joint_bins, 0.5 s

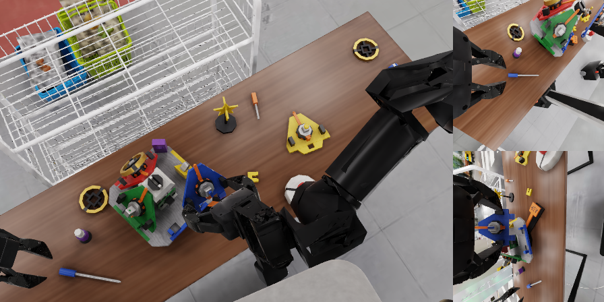R joints -84 -39 126 -135 71 29 74, 399 -45 169, 66 14 -74, -7 99 12, 90. L joints -70 37 -100 -27 24 -57 -84, 448 312 99, -30 -36 -88, -76 65 0, 36. Camera 152 51 1089, 31 -18 -93, -51 -86 0

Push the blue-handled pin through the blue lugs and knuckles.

121 162 126 142 125 108 139 194 128 128 128 128 128 128 128 94
